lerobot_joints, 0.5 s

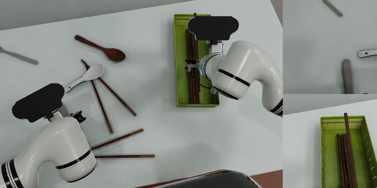R joints 33 106 -119 -90 12 83 63, 440 -208 80, 49 -13 -86, -26 -97 0, 5. L joints -41 -104 142 96 -15 -88 -95, 370 167 64, 47 16 -87, 32 -95 0, 30. Camera 110 33 781, 37 -9 -92, -24 -97 0
{"right_j1.pos": 33.0, "right_j2.pos": 106.0, "right_j3.pos": -119.1, "right_j4.pos": -89.6, "right_j5.pos": 12.1, "right_j6.pos": 82.9, "right_j7.pos": 63.0, "right_grip.pos": 7, "left_j1.pos": -40.7, "left_j2.pos": -104.3, "left_j3.pos": 142.1, "left_j4.pos": 96.2, "left_j5.pos": -15.0, "left_j6.pos": -88.2, "left_j7.pos": -95.1, "left_grip.pos": 49}

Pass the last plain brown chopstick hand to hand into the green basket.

{"right_j1.pos": 29.5, "right_j2.pos": 109.3, "right_j3.pos": -123.1, "right_j4.pos": -82.6, "right_j5.pos": 7.6, "right_j6.pos": 74.2, "right_j7.pos": 64.7, "right_grip.pos": 0, "left_j1.pos": -40.7, "left_j2.pos": -104.3, "left_j3.pos": 142.1, "left_j4.pos": 96.2, "left_j5.pos": -15.0, "left_j6.pos": -88.2, "left_j7.pos": -95.2, "left_grip.pos": 51}
